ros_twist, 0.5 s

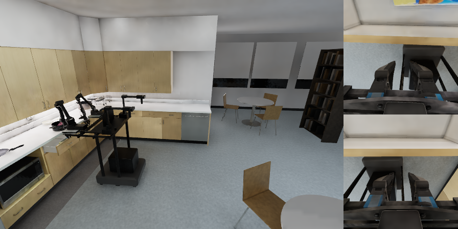R 130 -259 -4, -15 -5 -99, 1 -100 5, 36. L 141 214 -7, -13 4 -99, 2 -100 -4, 36. Camera -1610 2239 1136, 10 -94 -33, -99 -11 0

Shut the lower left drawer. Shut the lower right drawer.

right_twist: {linear: {x: -0.020, y: 0.000, z: -0.145}, angular: {x: -0.05, y: 0.13, z: 0.01}}
right_gripper: {position: 0.035}
left_twist: {linear: {x: -0.017, y: 0.000, z: -0.144}, angular: {x: 0.07, y: 0.12, z: -0.04}}
left_gripper: {position: 0.035}
